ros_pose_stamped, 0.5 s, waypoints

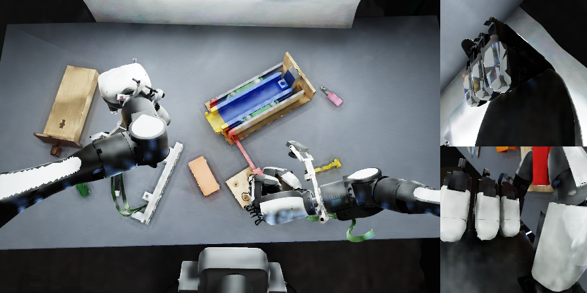R 334 -67 44, 43 27 -86, 51 -86 -2, 16, tips 39 92 67, 40 51 74, 25 72 4, 39 72 -9, 55 69 -26. L 469 181 130, 27 -44 -85, 86 51 1, 74, tips 24 -120 73, 30 -23 76, 17 -69 6, 32 -69 -7, 46 -70 -20. Camera 155 8 867, 29 2 -96, 0 -100 -2
right_pose: {position: {x: 0.3339, y: -0.0674, z: 0.0439}, orientation: {x: -0.932, y: -0.252, z: -0.250, w: 0.076}}
right_gripper: {position: 0.0157}
right_thumb: {thumb_x: 0.0388, thumb_y: 0.0917, thumb_z: 0.0672}
right_index: {index_x: 0.0402, index_y: 0.0513, index_z: 0.0737}
right_middle: {middle_x: 0.0250, middle_y: 0.0723, middle_z: 0.0041}
right_ring: {ring_x: 0.0395, ring_y: 0.0723, ring_z: -0.0086}
right_little: {little_x: 0.0545, little_y: 0.0688, little_z: -0.0256}
left_pose: {position: {x: 0.4692, y: 0.1812, z: 0.1299}, orientation: {x: 0.480, y: 0.835, z: -0.128, w: 0.237}}
left_gripper: {position: 0.0736}
left_thumb: {thumb_x: 0.0241, thumb_y: -0.1200, thumb_z: 0.0727}
left_index: {index_x: 0.0299, index_y: -0.0229, index_z: 0.0756}
left_middle: {middle_x: 0.0175, middle_y: -0.0688, middle_z: 0.0059}
left_ring: {ring_x: 0.0316, ring_y: -0.0690, ring_z: -0.0074}
left_little: {little_x: 0.0459, little_y: -0.0697, little_z: -0.0204}

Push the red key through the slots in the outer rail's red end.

right_pose: {position: {x: 0.3433, y: -0.0600, z: 0.0434}, orientation: {x: -0.931, y: -0.254, z: -0.251, w: 0.074}}
right_gripper: {position: 0.0000}
right_index: {index_x: 0.0402, index_y: 0.0512, index_z: 0.0737}
left_pose: {position: {x: 0.4700, y: 0.1837, z: 0.1303}, orientation: {x: 0.478, y: 0.836, z: -0.128, w: 0.237}}
left_gripper: {position: 0.0787}
left_thumb: {thumb_x: 0.0243, thumb_y: -0.1193, thumb_z: 0.0727}
left_index: {index_x: 0.0299, index_y: -0.0232, index_z: 0.0756}
